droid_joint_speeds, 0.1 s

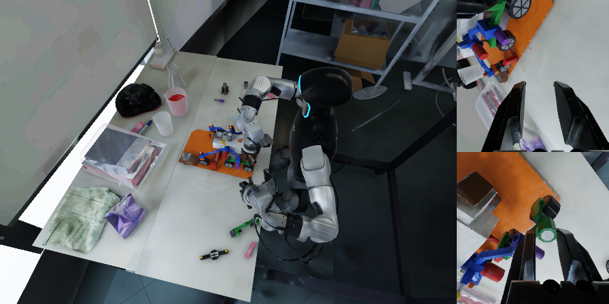R joints -114 -15 90 12 -1 -46 71, 199 67 109, 1 2 -100, -65 76 1, 18. L joints 21 81 30 -17 4 -50 -55, 207 190 128, 36 -53 -77, -39 66 -64, 25. Camera 200 532 902, 9 -53 -85, -99 -16 0

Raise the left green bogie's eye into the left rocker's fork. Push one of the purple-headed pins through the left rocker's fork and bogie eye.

[0.00, 0.00, 0.00, 0.00, 0.00, 0.00, 0.00, 1.00, 0.75, 0.05, 0.86, -0.22, 0.71, -0.70, 0.24, 0.69]
